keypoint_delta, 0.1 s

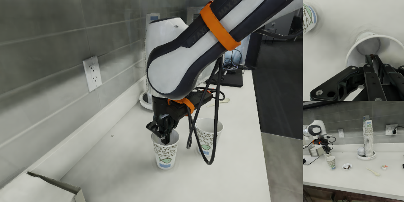R 31 375 443, 2 100 2, -74 3 -67, 6. Camera 475, -2 47 88, 100 4 0

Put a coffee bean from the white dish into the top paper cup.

R500511500490500493499499500
